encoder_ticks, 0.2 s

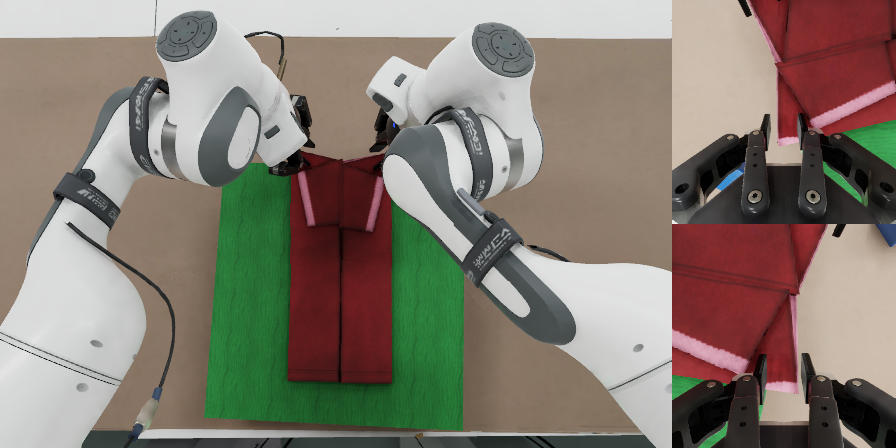R joints 8 31 16 -83 9 117 -80, 641 -78 124, -7 30 -95, 99 16 -2, 31. L joints -32 35 6 -74 -22 110 88, 650 51 123, -8 -27 -96, -97 25 1, 32. Camera 431 -11 863, 12 1 -99, 0 -100 -1
2137,2397,2231,1099,2151,3384,1135,31,1683,2451,2113,1207,1798,3302,3046,32

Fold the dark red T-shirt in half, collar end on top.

2143,2393,2228,1088,2147,3405,1151,28,1689,2444,2106,1192,1790,3317,3058,29
